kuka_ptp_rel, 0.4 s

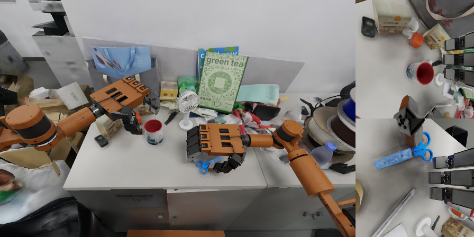R joints 134 -72 -115 -57 -55 -83 81, 446 -117 27, 4 3 -100, -74 -67 -5, 48, tips -132 -51 133, -154 -111 130, -123 -133 130, -101 -160 117. L joints -156 -47 -9 114 19 -29 96, 533 146 171, -11 3 -99, 99 11 -10, 92, tips -133 47 138, -185 152 124, -160 181 123, -132 205 111. Torso joints 615. Base. Head 0 46. Camera 85 1 664, 69 0 -72, 1 -100 1

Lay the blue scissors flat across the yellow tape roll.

R: PTP_REL {A1 0.00, A2 1.32, A3 0.96, A4 -6.16, A5 -0.27, A6 2.05, A7 5.85}
R: GRIP(46.7)
L: GRIP(92.1)
